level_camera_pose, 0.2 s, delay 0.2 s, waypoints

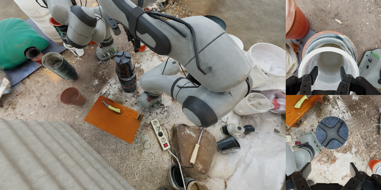R -54 440 464, 0 100 -1, -43 1 90, 88. L -566 617 969, -4 100 4, 95 5 -32, 55. Camera 863, 0 93 36, 100 0 0
R487610366500600499457501590088 L358654492496600504595505468055

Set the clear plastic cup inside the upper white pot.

R513609375500600500463500593088 L358654492496600504595505468088
